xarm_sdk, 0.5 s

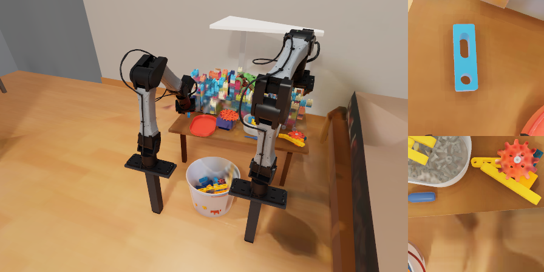R 279 -273 603, 47 0 -88, 0 -100 0, 98. L 405 222 351, 58 10 -81, 32 -94 11, 40. Camera -661 -246 998, 77 27 -57, 33 -94 0
right.set_servo_cartesian([278.8, -273.4, 602.6, 179.9, -28.3, -0.2])
right.set_gripper_position(850)
left.set_servo_cartesian([404.6, 222.0, 351.1, 172.1, -35.1, 23.5])
left.set_gripper_position(350)

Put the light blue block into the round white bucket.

right.set_servo_cartesian([279.0, -273.3, 602.8, 179.9, -28.4, -0.2])
left.set_servo_cartesian([414.6, 231.7, 355.0, 171.5, -36.8, 26.5])
left.set_gripper_position(355)
